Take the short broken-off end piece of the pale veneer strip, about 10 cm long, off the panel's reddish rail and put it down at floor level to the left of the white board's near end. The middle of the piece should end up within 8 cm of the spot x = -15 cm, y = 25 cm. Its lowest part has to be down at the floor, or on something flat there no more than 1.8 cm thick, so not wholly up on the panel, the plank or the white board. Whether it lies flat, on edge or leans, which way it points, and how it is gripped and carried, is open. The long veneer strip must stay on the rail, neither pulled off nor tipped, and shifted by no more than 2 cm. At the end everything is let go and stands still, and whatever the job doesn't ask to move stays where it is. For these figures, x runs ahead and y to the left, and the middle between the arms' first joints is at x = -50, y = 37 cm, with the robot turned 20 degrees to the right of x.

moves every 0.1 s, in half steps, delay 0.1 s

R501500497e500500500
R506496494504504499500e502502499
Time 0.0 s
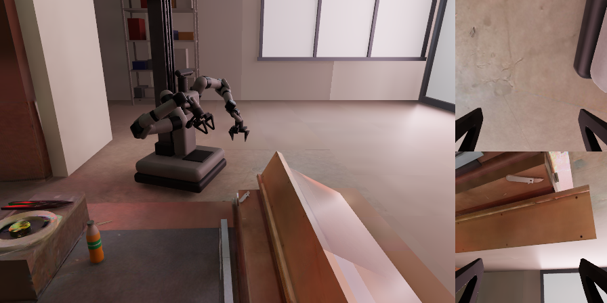C520 R479615647555581478536501593089e383611643 L523663751501600501405501532089e489575819

R510496486509508495500e504504499
R515496477512512493500e506508498
R523492468518514491500e509510495
R528492460522518490500e512510493
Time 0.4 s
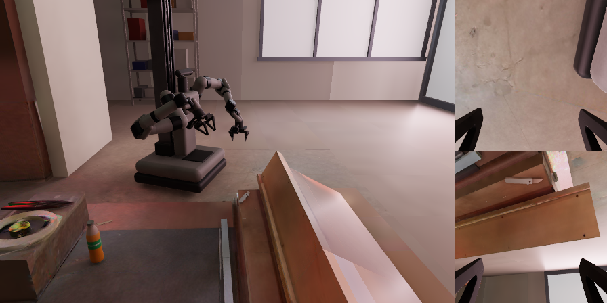C520 R481616645555581481540495591089e384612642 L523663751501600501405501532089e489575819

R530492455524520489500e512514493
R534494452526522489500e515516495
R540496445529526485500e517516494
R543500442531528485500e519518493
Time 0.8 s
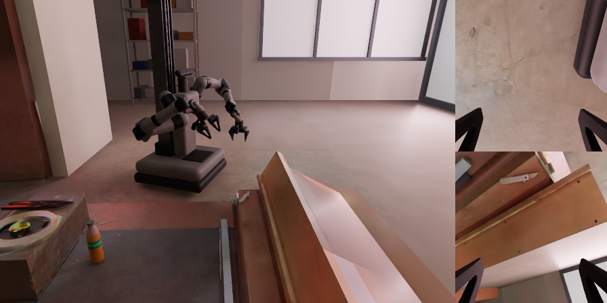C520 R487617637556582487552477582089e387614641 L523663751501600501405501532089e489575819

R544506439533528486500e523520492
R548510438533528486500e526520490
R553514436535528485500e531520491
R557522439536528487500e533520490
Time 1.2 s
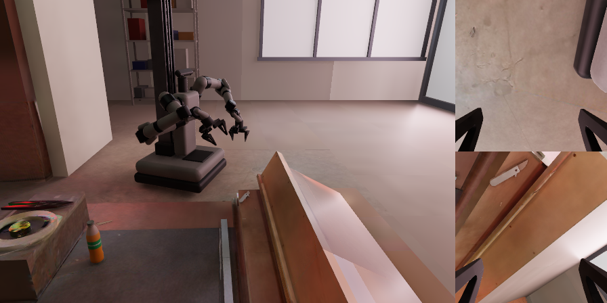C520 R496622626560580495564456563089e391618639 L523663751501600501405501532089e489575819

R558528443535530490500e535520491
R561536450531528491500e538518493
R565544457531526491500e540518492
R568548465530526494500e542516493
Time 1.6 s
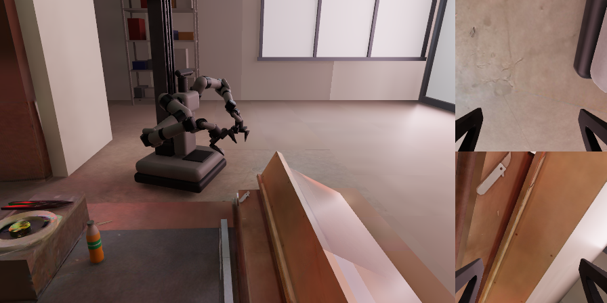C520 R507632616562578503572441536089e398621637 L523663751501600501405501532089e489575819

R570552475526524495500e545514494
R571554485522522496500e547512494
R571558496521520499500e549510495
R570560506517518500500e550508497
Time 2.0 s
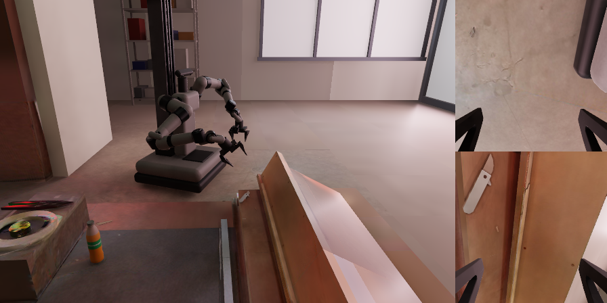C520 R520646613563578507577437512089e406624636 L523663751501600501405501532089e489575819

R569556515513514502500e550504497
R566554523510512503500e551502499
R561552529505510502500e549500499
R557548535501508502500e545498501
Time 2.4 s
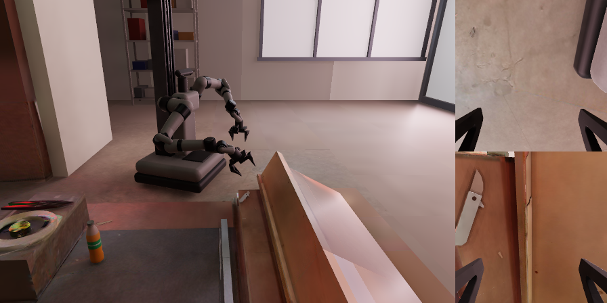C520 R532662617559580509580441499089e415625636 L523663751501600501405501532089e489575819

R552544537499506503500e545496501
R548538538497504503500e543494501
R543532537494502502500e541492502
R538526535492502501500e537492502
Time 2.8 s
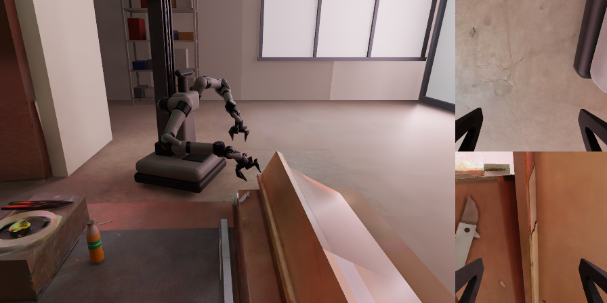C520 R539674626555583507583445497089e423625636 L523663751501600501405501532089e489575819

R532522531492500501500e533492503
R529516528491500499500e529492502
R525510523491500499500e524492502
R521506518493500498500e520494503
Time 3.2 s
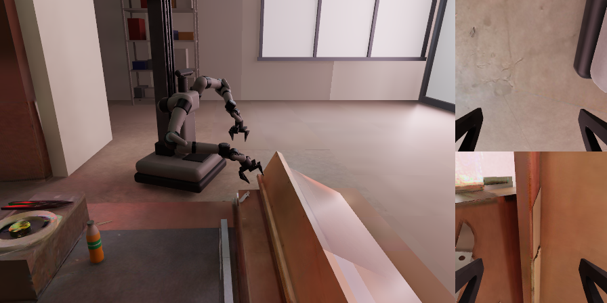C520 R543681634553585503585447499089e428624637 L523663751501600501405501532089e489575819

R519500510495500498500e515496501
R514496503e511496500
R511494500e506498500
R509492497
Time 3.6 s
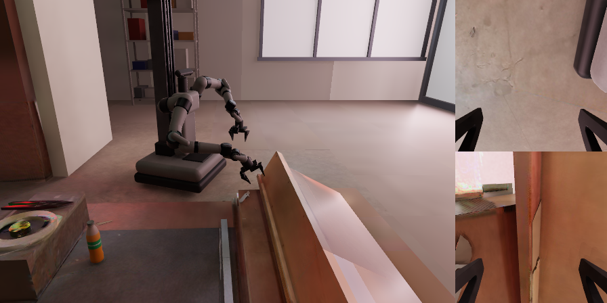C520 R545683636552585502585448501089e430623637 L523663751501600501405501532089e489575819

R508492497
R508494497
R508492497
R506494498
R504498499
hold
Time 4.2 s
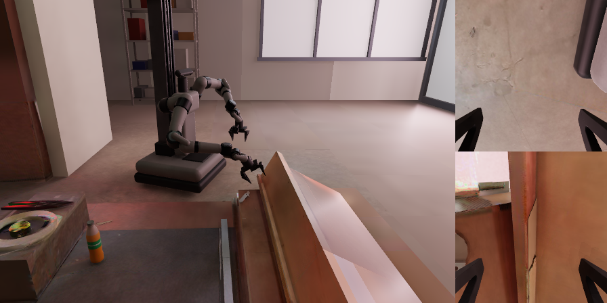C520 R546682636553585501585447501089e430623637 L523663751501600501405501532089e489575819

hold
hold
hold
R506516500500500500460
R510534498498500501460
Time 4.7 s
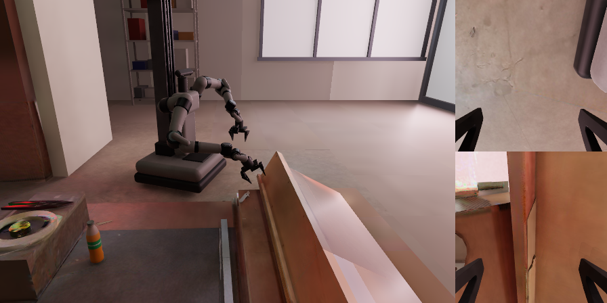C520 R546682635553585501585447501082e431623638 L523663751501600501405501532089e489575819

R511546502500500500465
R513544508502498499486
R517538505
R517532507
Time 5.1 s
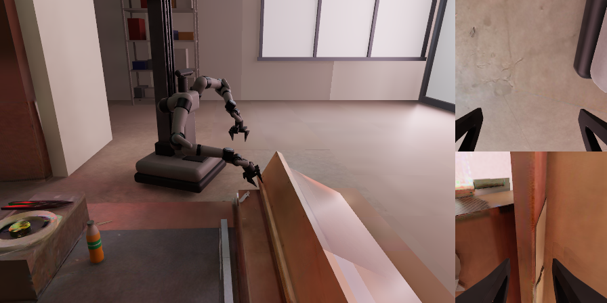C520 R548691634553585499585447500039e435626641 L523663751501600501405501532089e489575819

R513524508
R509518507
R500518506
R497518503
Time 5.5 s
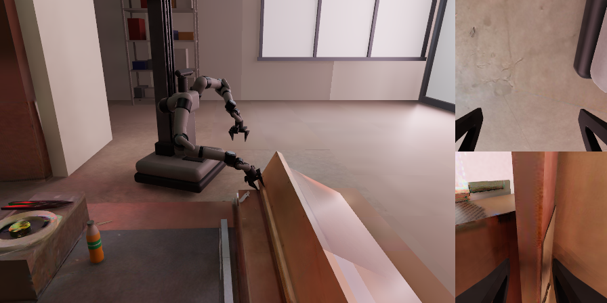C520 R550696634553585499585447500039e438628643 L523663751501600501405501532089e489575819

R493518505
R491520503
R489516504
R489516504
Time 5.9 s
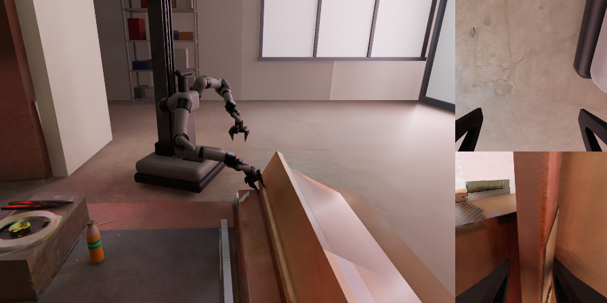C520 R551697634555584499584445500040e438629643 L523663751501600501405501532089e489575819

R484514504
R482512504
R479510506
R476510504
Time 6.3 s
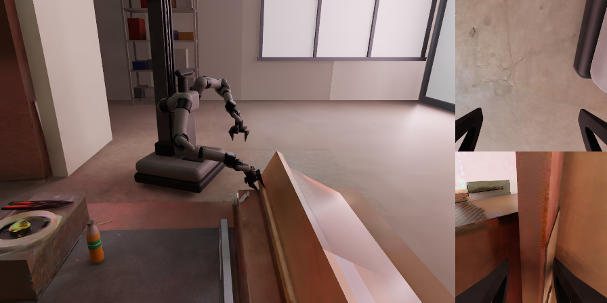C520 R551696634555583500583445501040e438629643 L523663751501600501405501532089e489575819

R482508502501500504493
R486508503501500504493
R491506503501500504487
R491504503502500506492
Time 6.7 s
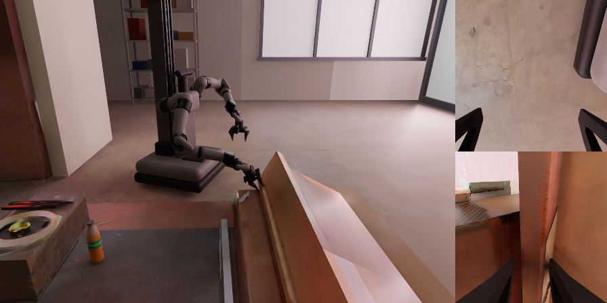C520 R550695635556583500583444501031e436629643 L523663751501600501405501532089e489575819

R492504503502500506486
R492502503502500506491
R492502503500500506489
R494502502501500504494
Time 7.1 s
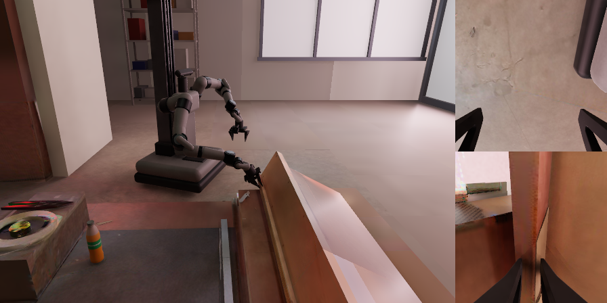C520 R551693635555583500583445501015e437628642 L523663751501600501405501532089e489575819

R494502500501500504493
R496498501501500504495
R499494503501500502490
R501494502501500502492
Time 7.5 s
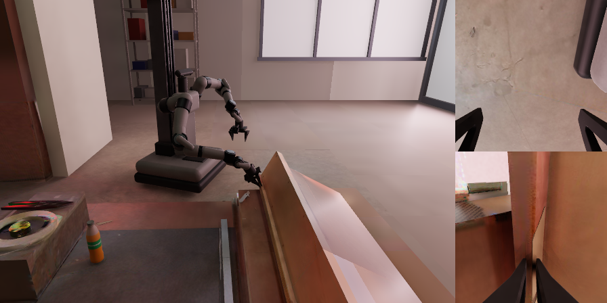C520 R550693635554584500584446501005e437628642 L523663751501600501405501532089e489575819

R502492499
R503488501
R501480502
R498472501
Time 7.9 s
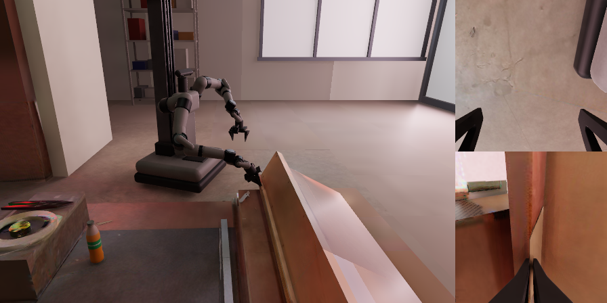C520 R551691635554584500584446501004e436627641 L523663751501600501405501532089e489575819

R496456499
R492450495
R494466496
R495488498
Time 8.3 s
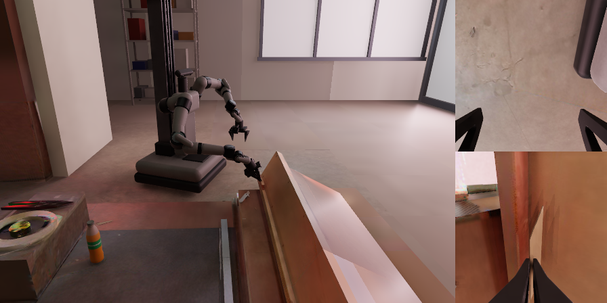C520 R550685636554584501584446501004e435625640 L523663751501600501405501532089e489575819

R495500498
R496500499
R496500499
R496500499
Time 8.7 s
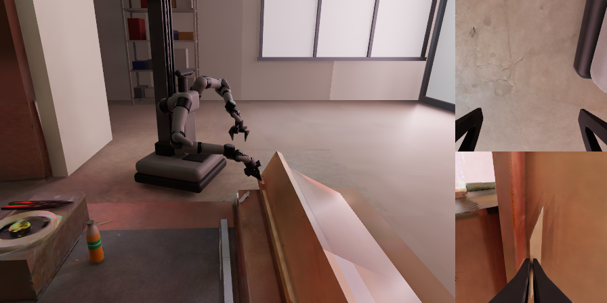C520 R550684636554584500584446502003e435624639 L523663751501600501405501532089e489575819

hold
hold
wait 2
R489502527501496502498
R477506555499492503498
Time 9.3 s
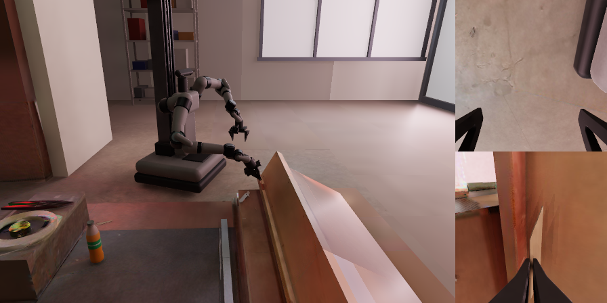C520 R550683636553585500585447502003e434624639 L523663751501600501405501532089e489575819

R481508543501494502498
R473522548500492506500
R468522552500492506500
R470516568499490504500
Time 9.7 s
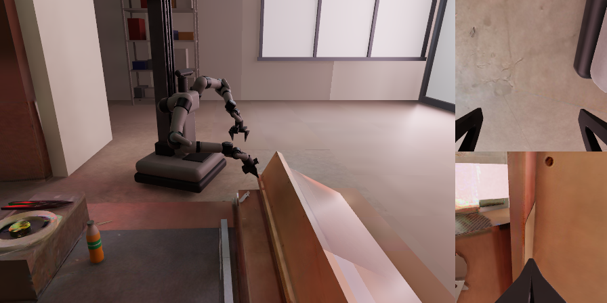C520 R546683645552585502585447505000e431624638 L523663751501600501405501532089e489575819

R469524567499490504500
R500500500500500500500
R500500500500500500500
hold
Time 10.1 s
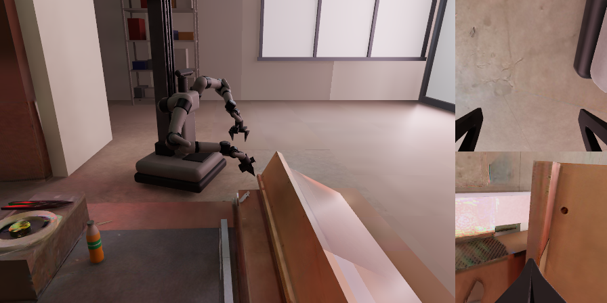C520 R543685653551586505586449508000e429625639 L523663751501600501405501532089e489575819

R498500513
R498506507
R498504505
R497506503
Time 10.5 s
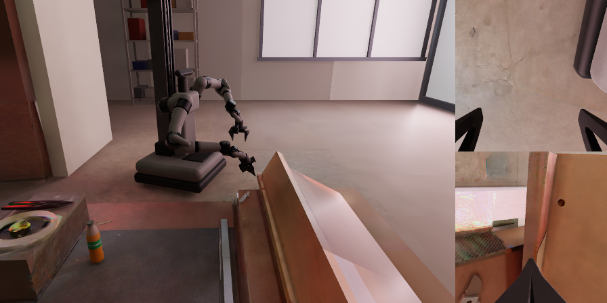C520 R543684653551586505585448508000e429625638 L523663751501600501405501532089e489575819

R498504488500502500540
R499502475500506500540
R502498470501508497532
R501500474499506498511
R502500476499506498500
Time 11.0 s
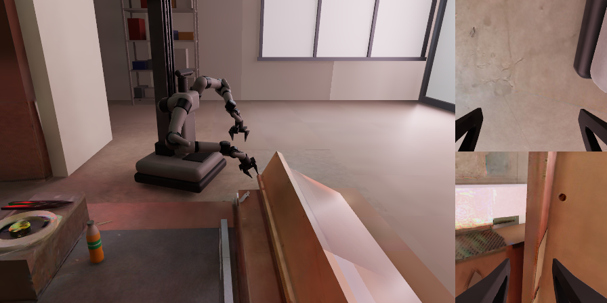C520 R543684650551586504585449506039e429625638 L523663751501600501405501532089e489575819

R501502480
R500500477501506497500
R501500478
R500500483
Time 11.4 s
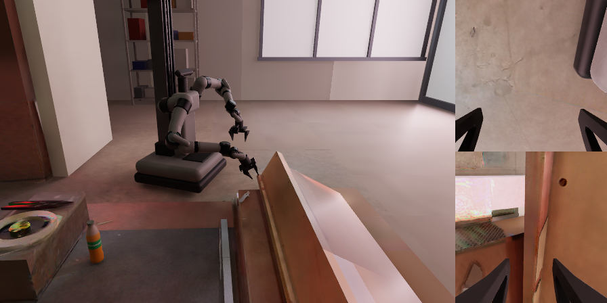C520 R543684647552585502585448504040e429624638 L523663751501600501405501532089e489575819

R500502483501504497500
R502500482
R500502487
R499502492
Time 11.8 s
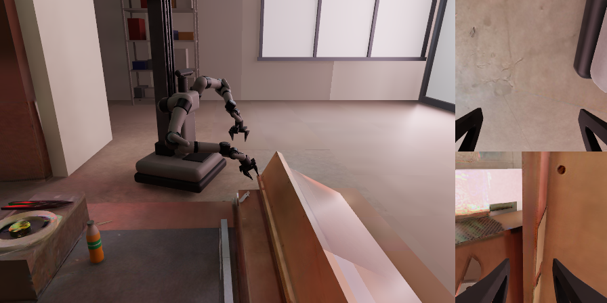C520 R543684644552585501585448502040e428624638 L523663751501600501405501532089e489575819

R501500496
R501500496
hold
hold
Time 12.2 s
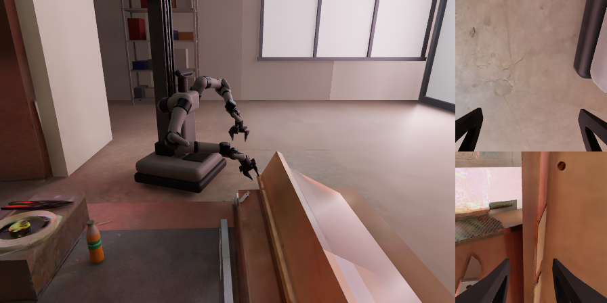C520 R543684644553585501585447502040e428624638 L523663751501600501405501532089e489575819

hold
hold
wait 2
R511514496500502500500
R523528492
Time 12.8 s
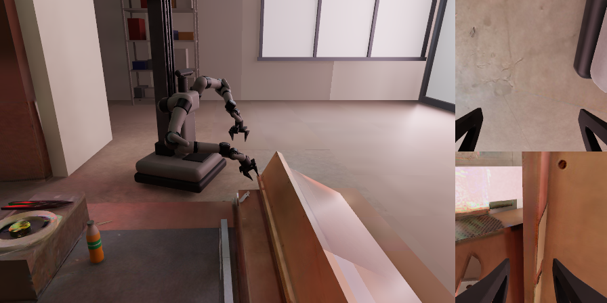C520 R543685643553585501585447502040e429625638 L523663751501600501405501532089e489575819

R531532493499502498500
R535524498499502496500
R532520501
R525522506
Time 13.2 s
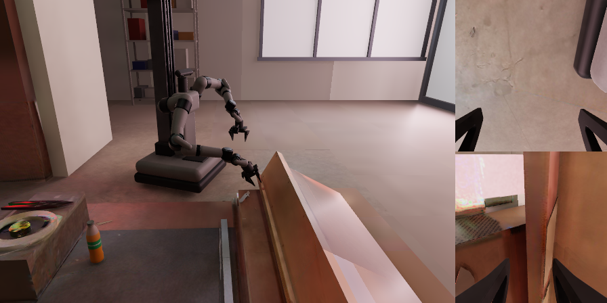C520 R547692640552585499585448499040e433628641 L523663751501600501405501532089e489575819

R518518508
R515514507
R508512505
R499516504
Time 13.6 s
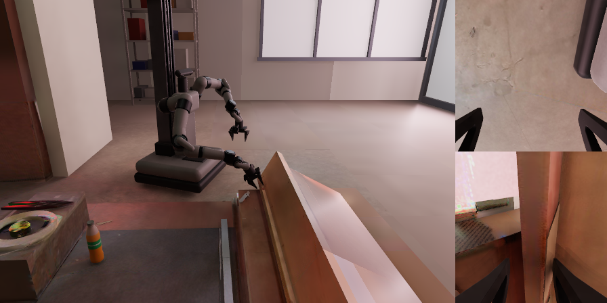C520 R550696640554584499584446499040e436630644 L523663751501600501405501532089e489575819

R495516504
R493518505
R493518505
R491518505
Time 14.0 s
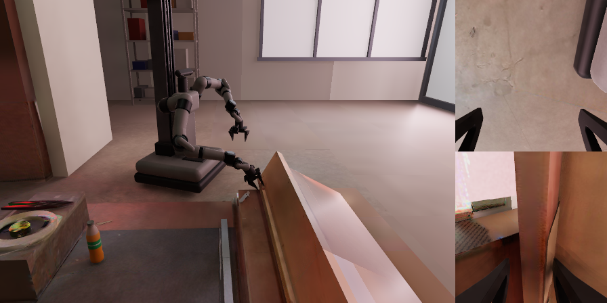C520 R551697640555583499583445499040e437630644 L523663751501600501405501532089e489575819

R489518504
R485514505
R482512504
R479510507
R479508506
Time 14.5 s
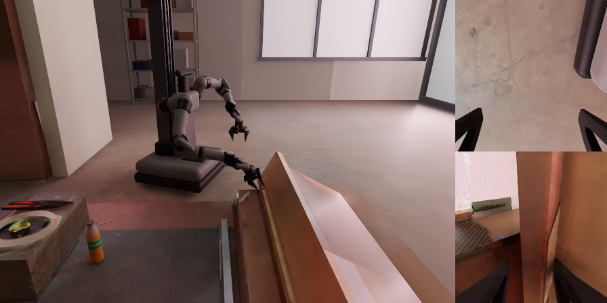C520 R550696640556583499583444500041e436630644 L523663751501600501405501532089e489575819

R482512504
R486514503
R489514504
R489514504
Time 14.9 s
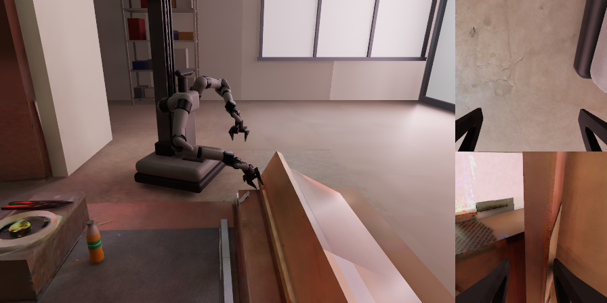C520 R549696640556583499583444500041e435630643 L523663751501600501405501532089e489575819

R489514504
R489514504
R491512503
R491512503
R491512503
R491510503
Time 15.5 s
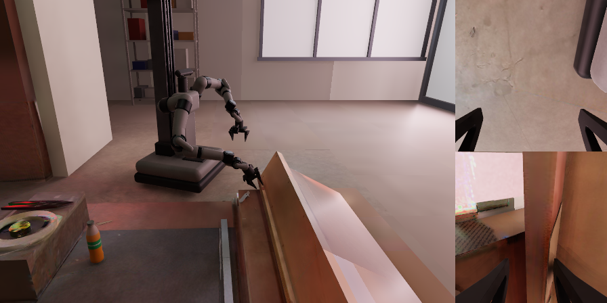C520 R549696640556583499583444500041e435630643 L523663751501600501405501532089e489575819

R492510503
R492510503
R492510503
R492510503
R492510503
R492510503
R492510503
R492510503
R492510503
R491508503
R486506503
R484504504
R484504502
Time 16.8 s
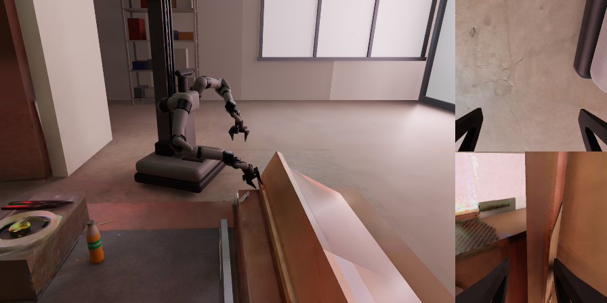C520 R548695640555583499583445500041e434630643 L523663751501600501405501532089e489575819

R490500502
R498492501
R507486502
R515480501
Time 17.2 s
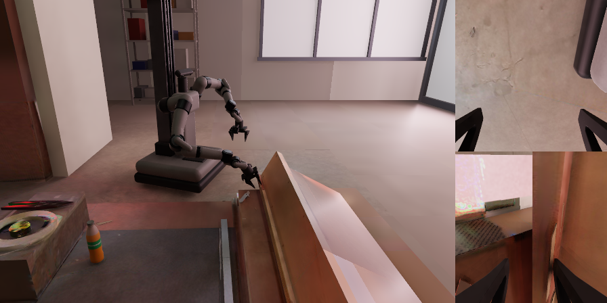C520 R547695641554584499584446500041e433629642 L523663751501600501405501532089e489575819

R522486501
R530490500
R529494498
R527498499
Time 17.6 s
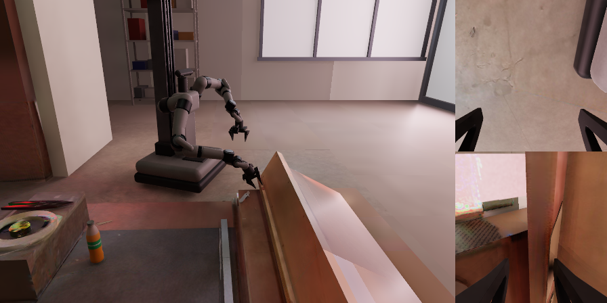C520 R548696640552585499585448499041e435629643 L523663751501600501405501532089e489575819

R517502500
R509506501
R505508502
R500512500
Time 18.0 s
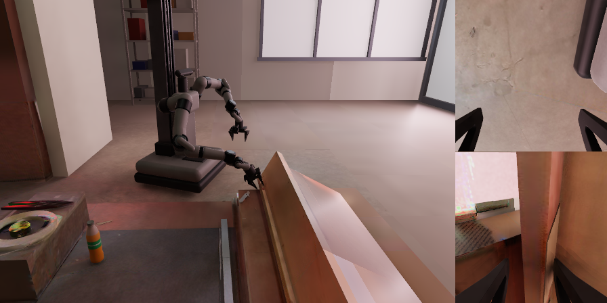C520 R550697640554584499584446499041e437630644 L523663751501600501405501532089e489575819

R498512501
R496510501
R494510502
R490510502
